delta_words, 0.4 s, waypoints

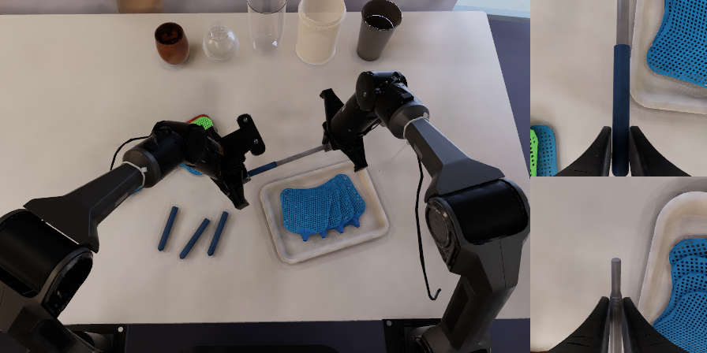R 134 777 386, -21 98 6, 37 14 -92, 8. L -42 773 315, 37 92 13, 38 -2 -92, 13. Camera 858, 0 93 38, 100 0 0

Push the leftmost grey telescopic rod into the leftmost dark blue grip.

R right 0 close 8 L right 29 away 12 tipaway 0 close 13
